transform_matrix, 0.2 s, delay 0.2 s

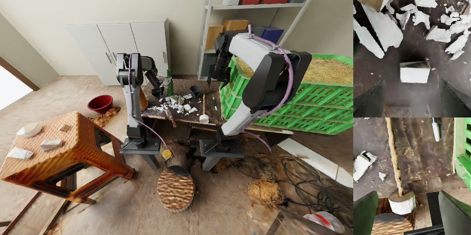R 288 -203 209, 40 -11 -91, -26 -97 1, 63. L 394 166 54, -11 -46 -88, -96 29 -3, 54. Camera -248 -1 547, 65 5 -76, 4 -100 -3
right matrix: 0.880 -0.261 0.397 0.288 -0.235 -0.965 -0.115 -0.203 0.414 0.008 -0.910 0.209; gripper: 0.063
left matrix: -0.272 -0.956 -0.109 0.394 -0.839 0.291 -0.460 0.166 0.471 -0.034 -0.881 0.054; gripper: 0.054

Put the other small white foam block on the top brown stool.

right matrix: 0.880 -0.262 0.397 0.288 -0.236 -0.965 -0.115 -0.202 0.413 0.007 -0.911 0.209
left matrix: -0.287 -0.952 -0.111 0.394 -0.840 0.306 -0.449 0.167 0.461 -0.035 -0.887 0.035
